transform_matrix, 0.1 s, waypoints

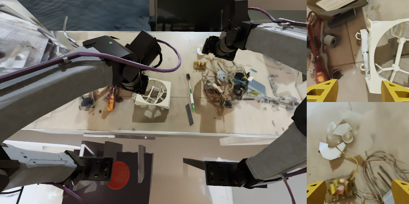R 485 -241 90, 53 -14 -84, -28 -96 -2, 69. L 301 99 116, 33 8 -94, -22 -96 -16, 42. Camera 67 11 548, 36 3 -93, 3 -100 -2
right matrix: 0.803 -0.282 0.526 0.485 -0.246 -0.959 -0.138 -0.241 0.543 -0.018 -0.839 0.090; gripper: 0.069
left matrix: 0.919 -0.218 0.329 0.301 -0.256 -0.963 0.079 0.099 0.300 -0.157 -0.941 0.116; gripper: 0.042

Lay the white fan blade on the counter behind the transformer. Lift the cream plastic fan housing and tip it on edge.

right matrix: 0.705 -0.353 0.615 0.545 -0.309 -0.934 -0.181 -0.229 0.638 -0.063 -0.768 0.070
left matrix: 0.910 -0.203 0.362 0.311 -0.257 -0.960 0.108 0.081 0.326 -0.191 -0.926 0.100
